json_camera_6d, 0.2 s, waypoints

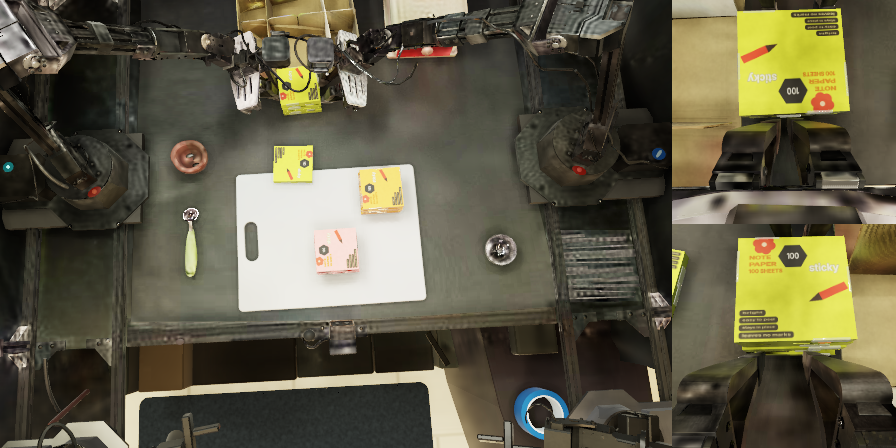R -26 -273 1053, -60 22 77, -11 -97 20, 31. L -125 -274 1055, 52 14 84, 9 97 -22, 4. Camera 1002, 0 -20 -98
{"right": {"position": [-0.026, -0.273, 1.053], "rotation": [-0.795, -0.030, -0.606, -0.113, -0.974, 0.197], "gripper": 0.031}, "left": {"position": [-0.125, -0.274, 1.055], "rotation": [0.847, -0.191, -0.496, 0.092, 0.972, -0.218], "gripper": 0.004}}

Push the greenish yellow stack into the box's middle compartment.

{"right": {"position": [-0.023, -0.269, 1.048], "rotation": [-0.791, -0.041, -0.611, -0.107, -0.973, 0.203], "gripper": 0.032}, "left": {"position": [-0.123, -0.272, 1.051], "rotation": [0.832, -0.177, -0.525, 0.079, 0.976, -0.204], "gripper": 0.003}}
